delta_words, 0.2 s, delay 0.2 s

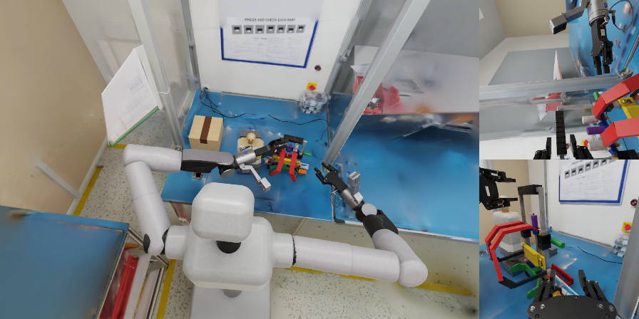R 373 1017 582, -59 0 81, 81 0 59, 38. L 192 879 612, 91 1 41, -3 100 4, 31. Camera 1173, 1 85 52, 100 -1 0

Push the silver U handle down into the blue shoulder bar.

R right 0 tipaway 0 open 1 L right 22 away 16 tipaway 0 close 1
